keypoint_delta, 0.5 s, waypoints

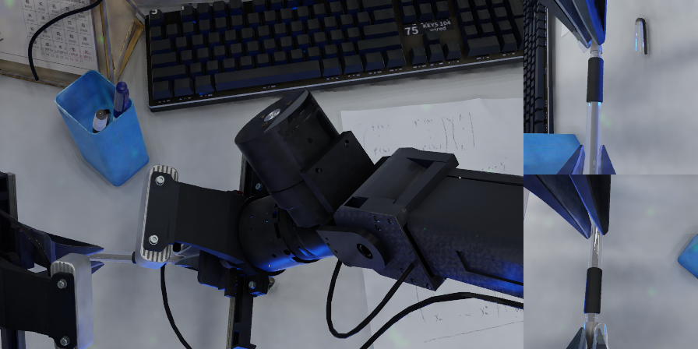R -98 615 293, -72 68 15, 7 -15 99, 7. L -187 618 296, 67 56 49, -5 69 -73, 10. Camera 715, -5 85 52, 100 6 0

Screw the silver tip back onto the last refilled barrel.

R496510468504483567502470548 L503480530498523443498549437
